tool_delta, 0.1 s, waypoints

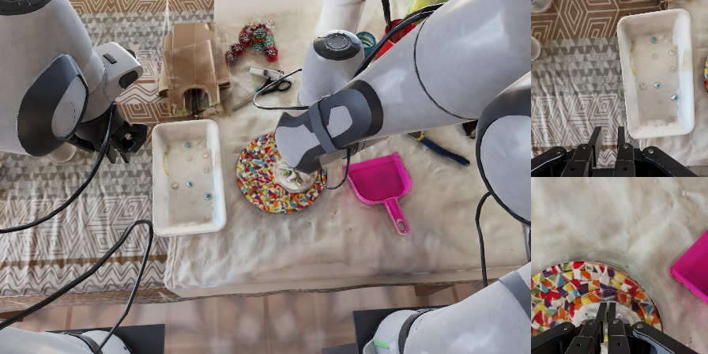R 112 814 421, 0 100 0, 84 0 -54, 6. L -244 657 334, 0 100 0, 100 0 1, 21. Camera 863, 2 91 41, 100 -2 0

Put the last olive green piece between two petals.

R500500502500500502494 L500500500500500501501
